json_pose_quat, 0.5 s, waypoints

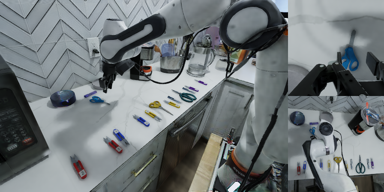R 687 82 93, 18 5 -98, -29 96 -1, 47. Camera 152 512 478, 48 -70 -53, -81 -59 5
{"arm": {"position": [0.687, 0.082, 0.093], "rotation": [0.091, -0.145, 0.985, 0.011], "gripper": 0.047}}

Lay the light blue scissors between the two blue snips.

{"arm": {"position": [0.733, 0.104, 0.084], "rotation": [0.142, -0.197, 0.970, 0.029]}}
